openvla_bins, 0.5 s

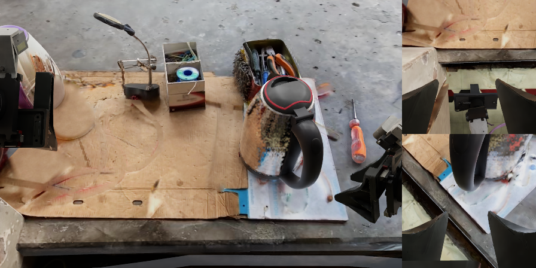R 273 96 595, -65 -16 74, 69 -52 50, 60. L -267 11 482, 1 12 99, 100 0 -1, 87. Camera 705, -1 -58 -81

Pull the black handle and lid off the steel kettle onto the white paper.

124 136 140 144 115 121 176 128 128 128 128 128 128 255
